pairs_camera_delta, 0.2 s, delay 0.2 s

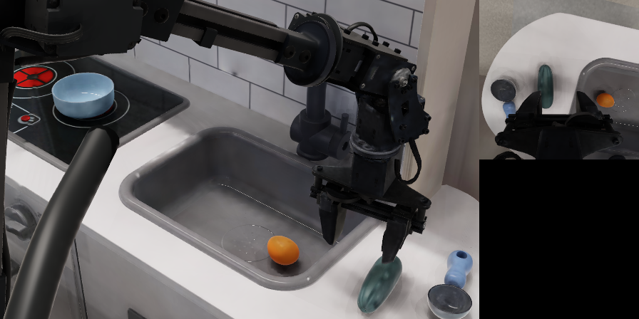R 104 66 667, -2 83 56, -88 -28 39, 45. Camera 548, 0 -82 -58

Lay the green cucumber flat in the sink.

position x=+15 y=+6 z=-8 rotation rx=+1.0 ry=+0.6 rz=-0.6 grip=+1
